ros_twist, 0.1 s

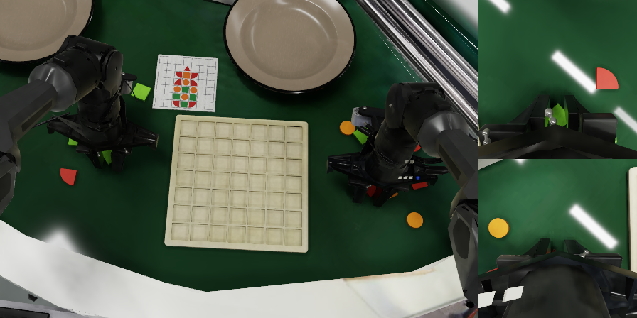R 296 -217 14, -28 0 -96, 0 100 0, 18. L 295 203 16, -23 0 -97, 0 100 0, 17. Camera -7 -1 865, 37 0 -93, 12 -99 5

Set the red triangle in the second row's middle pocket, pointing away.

right_twist: {linear: {x: 0.003, y: -0.001, z: -0.006}, angular: {x: 0.00, y: 0.00, z: 0.00}}
right_gripper: {position: 0.017}
left_twist: {linear: {x: 0.000, y: 0.000, z: 0.000}, angular: {x: 0.00, y: 0.00, z: 0.00}}
left_gripper: {position: 0.017}
